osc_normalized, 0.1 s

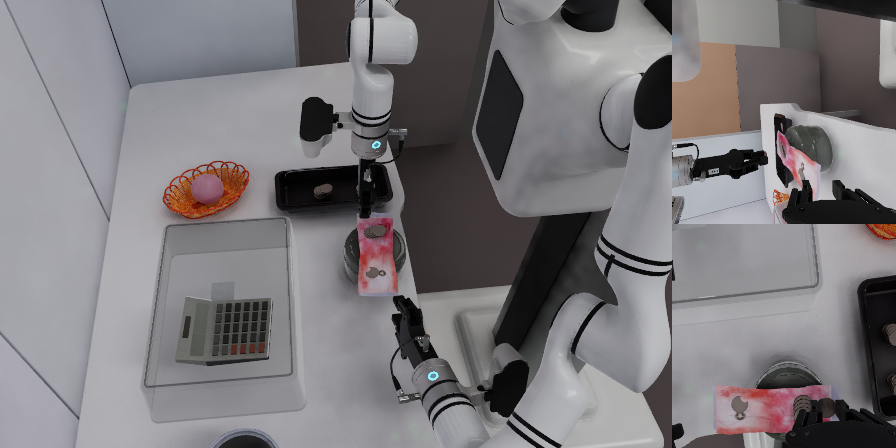R 247 -57 130, 0 -1 -100, -10 -99 1, 22. L 216 142 99, 13 -93 -33, 4 34 -94, 30. Camera 360 596 855, -6 -65 -76, -100 10 0

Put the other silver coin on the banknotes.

[0.002, 0.084, -0.001, 0.000, 0.000, 0.000, 0.41, 0.000, 0.000, 0.000, 0.000, 0.000, 0.000, 0.04]
